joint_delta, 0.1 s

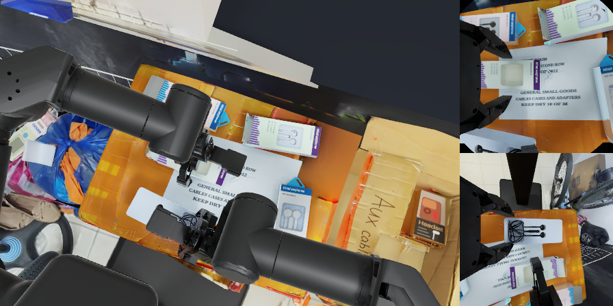R joints -104 -44 100 -143 -110 62 -19, 221 -37 77, -1 31 -95, 100 0 -1, 72. L joints -103 17 -107 -102 87 76 -8, 376 41 21, -2 0 -100, -100 -10 2, 99. Camera 246 -118 1001, 19 9 -98, 44 -90 0

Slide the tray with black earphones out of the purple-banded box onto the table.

R500500500500500500500486 L434531509462515496464501
